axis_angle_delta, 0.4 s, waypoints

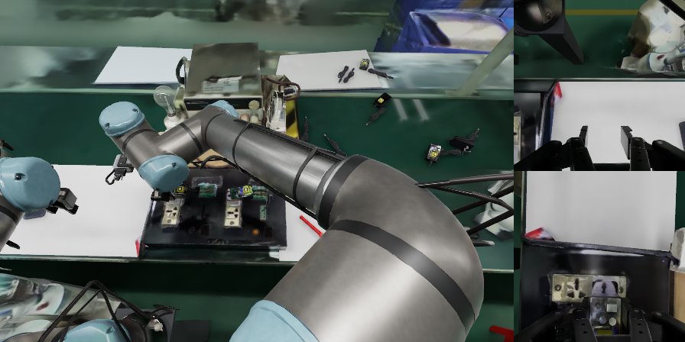R 388 262 122, 1 0 -100, 100 1 1, 42. L 290 488 207, 0 1 -100, 1 100 1, 46. Camera 73 -3 755, 53 1 -85, 2 -100 0

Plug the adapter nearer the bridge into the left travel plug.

right position: 0.1 0.1 -0.1; rotation: -0.62 0.79 0.00 0.2; gripper: 0.1
left rotation: 0.63 -0.62 -0.48 0.1; gripper: 4.5
